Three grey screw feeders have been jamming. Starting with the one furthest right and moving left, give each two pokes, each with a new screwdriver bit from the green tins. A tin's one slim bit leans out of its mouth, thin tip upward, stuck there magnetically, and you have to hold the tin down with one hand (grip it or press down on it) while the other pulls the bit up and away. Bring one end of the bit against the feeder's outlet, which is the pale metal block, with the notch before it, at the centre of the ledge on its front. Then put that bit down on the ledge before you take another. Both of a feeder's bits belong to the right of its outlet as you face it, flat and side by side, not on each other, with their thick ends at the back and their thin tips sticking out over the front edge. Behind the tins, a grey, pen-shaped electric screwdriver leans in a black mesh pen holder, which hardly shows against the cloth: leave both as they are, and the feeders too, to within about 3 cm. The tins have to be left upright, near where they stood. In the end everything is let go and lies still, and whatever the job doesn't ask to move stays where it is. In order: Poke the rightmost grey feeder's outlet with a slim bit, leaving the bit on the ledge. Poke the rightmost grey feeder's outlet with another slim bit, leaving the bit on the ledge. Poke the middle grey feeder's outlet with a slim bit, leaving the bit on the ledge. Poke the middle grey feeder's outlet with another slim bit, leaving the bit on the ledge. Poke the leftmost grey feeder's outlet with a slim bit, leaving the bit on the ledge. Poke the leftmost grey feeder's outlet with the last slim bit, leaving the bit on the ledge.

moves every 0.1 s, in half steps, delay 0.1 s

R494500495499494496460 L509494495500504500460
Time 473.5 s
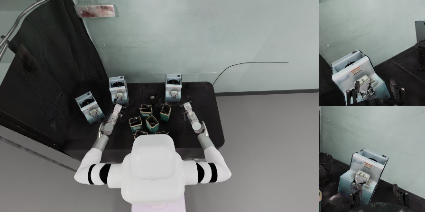C561 R547793433469507595589468531071e592772297 L433798431524510597591532474071e399771292

R488498491495488491460 L518488491498508501460
R484498482493482485460 L532482483496514501460
R479496476492478481474 L543476477494518499461
R475498471491474479485 L549472472496520501472
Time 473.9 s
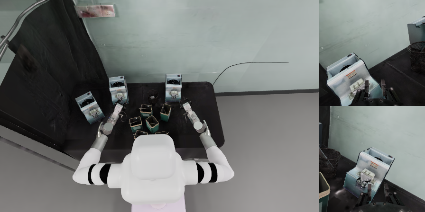C561 R544794431461513591583463541024e596769297 L438795429531512594589531467020e397770291

R473498468490470477494 L551472468494522502489
R474496467490470475500 L553474464493522501500
R474494467492470476500 L552474462494522502500
R473492465492470476500 L553478461494522502500
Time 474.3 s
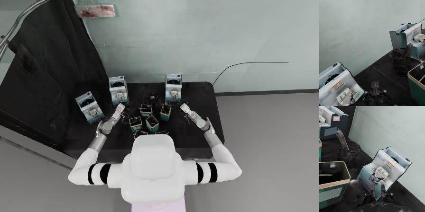C561 R540794424448526581568455558015e603763298 L448790423543516589583530454000e393767290

R476492463490472475500 L552478462494522502500
R477488460492472476500 L552484459493522501500
R477490460492472476500 L551488458491522502500
R478492456490472475500 L551496455491522505500
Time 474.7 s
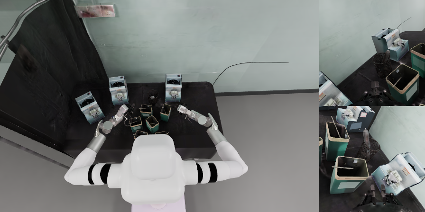C561 R534793415437543564542450576015e609755301 L460786413558522578573528438000e389764290

R476490453492470476500 L553498454491522505500
R476488450492470476500 L552506449491522505500
R478490449492472476500 L549510449489522506500
R479488448492472476500 L548514448488522507500
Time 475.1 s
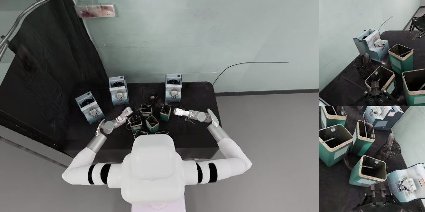C561 R529792404434559546516451586015e612749305 L470787403569530566561525425000e387762290

R481488446490472475500 L548512448488522507500
R481486446492472476500 L545510444488520507500
R481486446492470476500 L545508444489520509500
R484490444492470476500 L546506442489520509500
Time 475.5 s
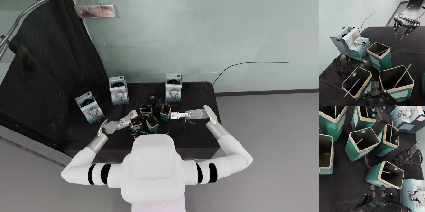C561 R526791392438574527489458590015e612745310 L480790392576539552548520414000e386760292

R480488445493472478500 L546502442489520509500
R479492440490472477500 L543500441489520509500
R477494437490472477500 L543498441489520509500
R483494465496482488500e499470528 L527498464494512505500
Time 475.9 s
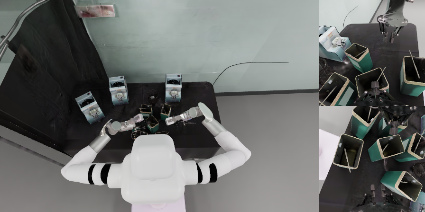C561 R523790379449586508464470588015e611743316 L489792379580548536534514407000e385760294

R484498467497484490500e504464528 L524496469494510502500
R495502461495482484500 L526500462492512503500
R488500459495482486500 L529496462495512504500
R489500476498490491500 L519496475497508502500
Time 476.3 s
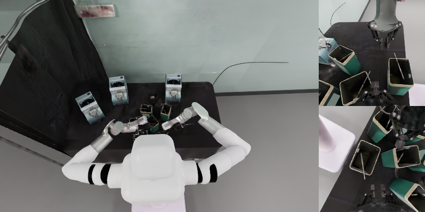C561 R520790371457590499450477584015e610738322 L494792371581553527526510404000e386760296

R491502479499492493500e502470519 L514496479497508502500
R494502476498490494500e503464520 L512498480497506502500
R502500483498492491500 L514496482498506501500
R499500486498494494500 L511498484498506501500
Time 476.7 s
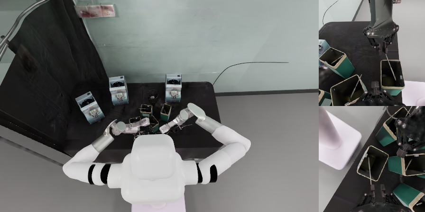C561 R519791366461592495444481581015e609735325 L496791367581555522521508403000e386760298

R496502485499494496500 L509498485497504502500
R496502485499492496500e499470516 L509498485
R495502484498492494500e499462518 L510496487498504501500
R501500489499494493500 L509498488498506501500
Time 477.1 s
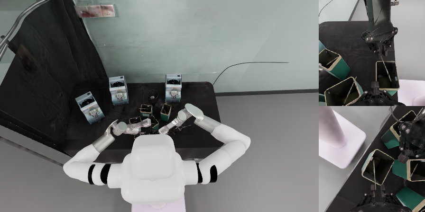C561 R518791363465593491440485578015e609732327 L498791364581556518518506402000e387760299

R499498493 L505498494
hold
hold
hold
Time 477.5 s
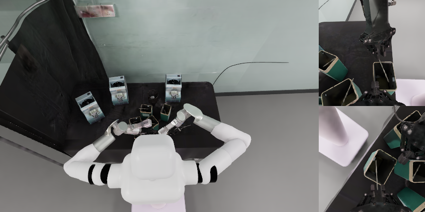C561 R518791362467594490438486577015e608730329 L499791363581557517516506401000e387760299

R497510500 L506514501
R497516502 L510524503
R498518501501500502500 L510524500
R498514501e504478505 L507518499
R500516500e503472508 L506514501
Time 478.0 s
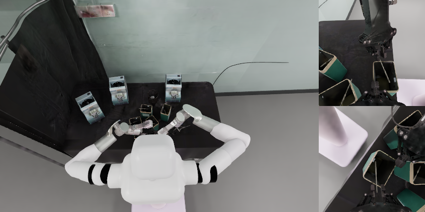C561 R517793362467594491438486577014e608731329 L500794363581557517516506401000e388761299

R504512505 L503512500
R501514504 L504512499
R498514504 L503514500
R498516501e496486508 L503514500
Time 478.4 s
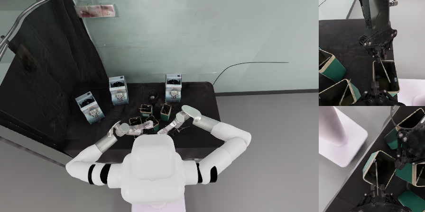C561 R517796362467594491438486577014e608727330 L501797363581557517516506401000e389762299

R500512500e499480508 L502510499
R504504505 L500508497
R501500504 L499508496
L499508496
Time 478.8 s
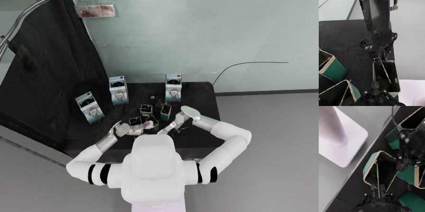C561 R517798362467594491438486577014e608725331 L501797364581556517516507401000e389762299

L499508496
L499508496
L499508496
L499508496
L499508496
R500500500500498500485 L499508496
R500500500500498500485 L499508496
R500500500500500500493 L499508496
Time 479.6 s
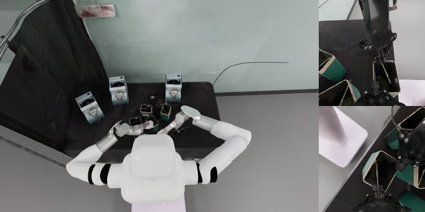C561 R517798362467594491437485577007e608725331 L501797364581556517516507401000e389762299

L498508497
L498508497
L499508496
R504496502 L499508496
R505490504 L498508497
R511480507 L498508497
R517470512 L498508497
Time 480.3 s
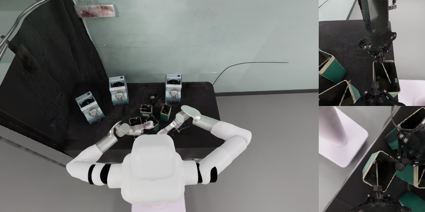C561 R517797362467594490437486577002e608725331 L501797364581556517516507401000e389762299

R519462515e511464494 L499508498
R518460516e509460495 L497508500
R519468518 L497508500
R524460517 L489482496
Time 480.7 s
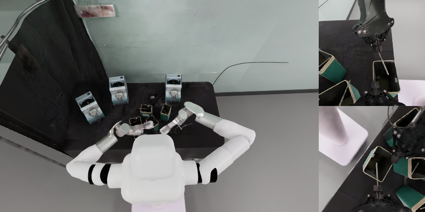C561 R521790364467594490437486576002e610719330 L501797364581556517516507401000e389762299

R529448521 L481454495
R518462519 L486458501
R506486511e503482498 L495482504
Re500486500
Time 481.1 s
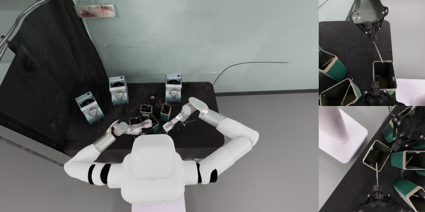C561 R524783367467594490437486577002e611716328 L499792363581557516516506401000e387760299

hold
hold
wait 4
R501498504501506504498 L501498507
R502494509501512507498 L501498512500500497500
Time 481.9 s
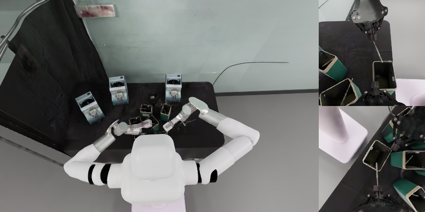C561 R525783367466594491438485577002e612714328 L499792363581557516516506401000e387760299

R505490514501520512498 L503496520501500494500
R505486519502524516498 L505494526499500493500
R508488524502528519498e522494463 L505492532501500492500
R508488527500530520498e520494464 L505490532501500492500
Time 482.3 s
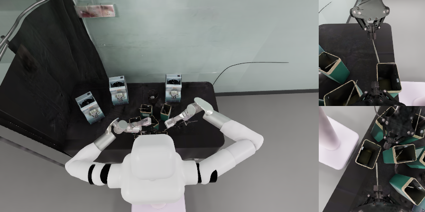C561 R525780371456590498452478585002e615715322 L500791367583553516516505401000e388761301

R513490530499532518498 L503488533501500492500
R513492533499532518498 L503486533502500493500
R513498536498532520498 L502486532502500493500
R511504537496530521498 L503484530502502493500
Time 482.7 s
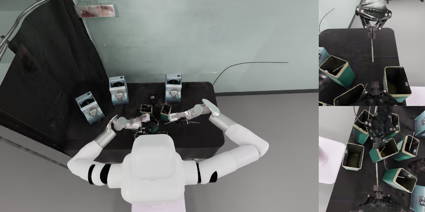C561 R526778377445583508473473593002e618714316 L500789372586549516516505401000e390762303

R512510539495530519498 L502486529504500495500
R511512540495532519498 L501486527504500495500
R509516544495532519498 L497492522
R509522544494532518498 L496496524
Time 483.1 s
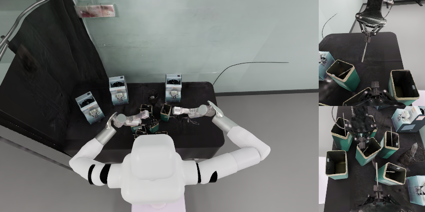C561 R528779387435573522503474596002e620716312 L500786378588545516515506401000e392762306

R504524545492532516498 L496502521502500499500
R502526544492530516498 L496506518
R499524544494530515498 L492512516503502500500
R497524545494532515498 L491514515
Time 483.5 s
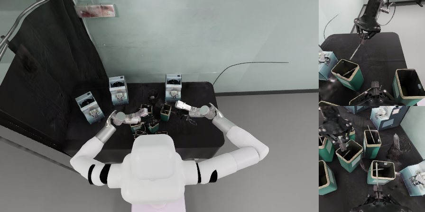C561 R529783397433566535529480594002e619719313 L499787381588544517515507401000e393762308

R496522544494532515498 L489516516502502503500
R498524542493532513498 L487516515
R499522541491532512498 L485512517
R501522540491532512498 L485512517502502503500
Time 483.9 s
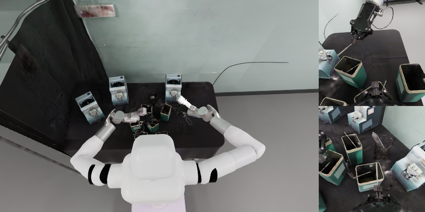C561 R529787407437560549554489584002e618722316 L496790384588545516514509401000e393762309

R502522539491532512498 L485508517504504502500
R503526536491532512498 L484502518503504500500
R504528535493532513498e486534511 L481502518500504500500
R504530535493532513498e484538512 L481498518502506499500
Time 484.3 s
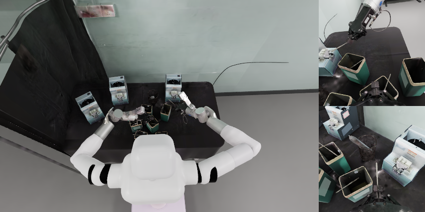C561 R531791415444558559572497570002e615726319 L493791387588545515512511401000e393761311

R506536534493532513498 L479496519503506500500
R506536534493532513498 L478496520503504500500
R506536528494530512498 L476496518502504499500
R503532520496524508498 L478498514
